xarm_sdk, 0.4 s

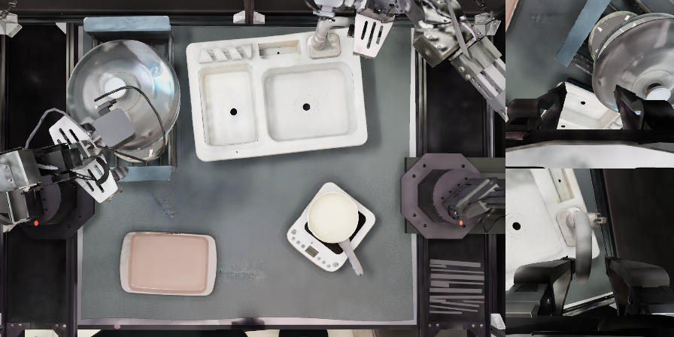R 344 -209 213, 20 16 -97, 96 -22 17, 32. L 86 241 249, 14 -22 -97, 82 58 -1, 55. Camera 48 -4 959, 2 -1 -100, 0 -100 1
right.set_servo_cartesian([343.8, -209.4, 212.7, 170.2, -11.2, 79.2])
right.set_gripper_position(499)
left.set_servo_cartesian([85.6, 240.7, 249.1, -179.3, 15.1, 125.6])
left.set_gripper_position(845)

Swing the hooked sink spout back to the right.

right.set_servo_cartesian([350.1, -207.6, 211.6, 170.0, -11.2, 80.2])
right.set_gripper_position(850)
left.set_servo_cartesian([85.6, 240.8, 249.0, -179.4, 15.0, 125.5])
left.set_gripper_position(850)
